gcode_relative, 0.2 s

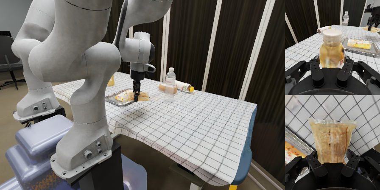R 313 -187 89, -8 9 -99, -69 -72 -1, 76. L 514 281 105, 32 -89 -34, -94 -34 0, 61. Camera -227 -675 411, 72 58 -39, 63 -78 0

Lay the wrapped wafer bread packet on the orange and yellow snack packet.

T1 G91 G1 X0.0 Y0.7 Z0.4 A0.0 B-0.2 C0.0 S76.0
T2 G91 G1 X0.0 Y0.0 Z0.0 A0.0 B0.0 C0.0 S37.8
